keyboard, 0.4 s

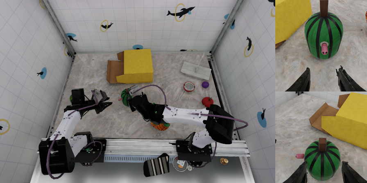R -54 756 411, -44 44 78, 87 -1 50, 45. L -198 810 404, 77 47 43, 49 -1 -87, 35. Camera 946, -3 87 50, 100 3 0

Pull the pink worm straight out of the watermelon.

R> a10 f4 w9 q1
